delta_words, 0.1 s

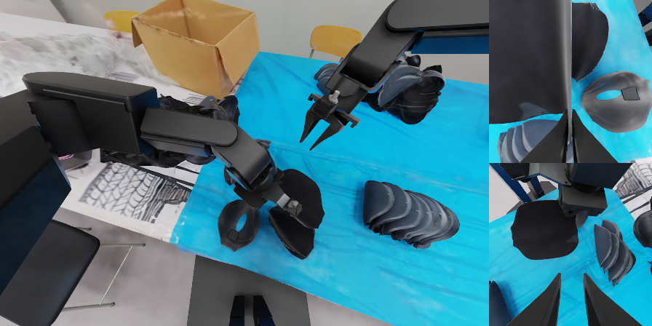R 150 306 230, -40 85 -34, -68 -2 73, 26. L 56 418 140, 29 96 -4, -68 17 -72, 4. Base. Camera 569, 0 87 50, 100 0 0

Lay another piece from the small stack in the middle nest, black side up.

R right 0 tipaway 0 open 1 L right 7 down 16 near 14 tipaway 4 cw 7 tipright 1 close 4 B500500500
